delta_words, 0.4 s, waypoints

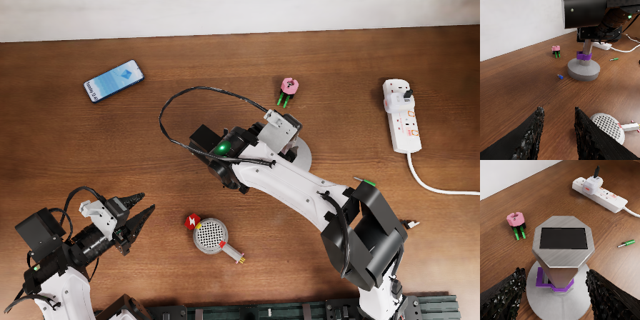R 84 753 328, 57 57 59, 72 0 -70, 57. L -197 730 185, 68 27 68, 71 0 -71, 33. Camera 906, -1 94 35, 100 1 0

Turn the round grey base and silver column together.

R right 11 down 2 away 4 tipright 1 close 1 L right 0 open 1
